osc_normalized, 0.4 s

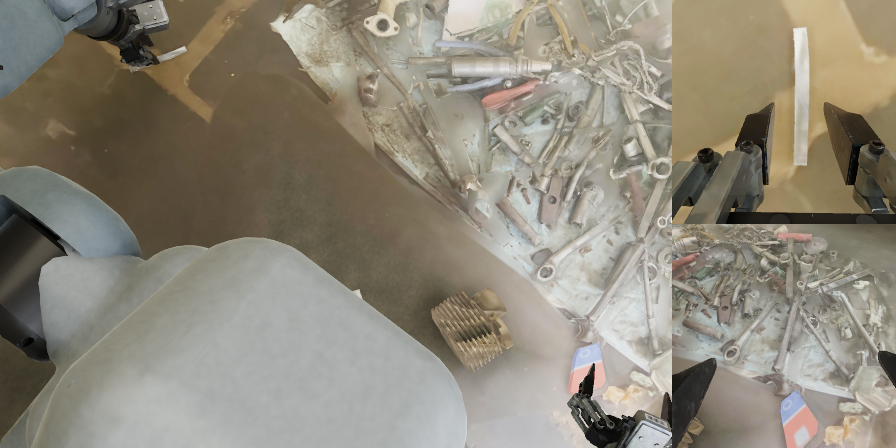R 297 -333 231, 79 20 -57, 26 -97 1, 101. L 302 550 33, 18 -11 -98, -53 -85 0, 32. Camera 78 -5 1373, 13 10 -99, 60 -80 0

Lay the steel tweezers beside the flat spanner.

[0.000, 0.000, 0.000, 0.000, 0.000, 0.000, -1.00, 0.004, -0.019, -0.114, -0.001, 0.000, -0.004, 1.00]
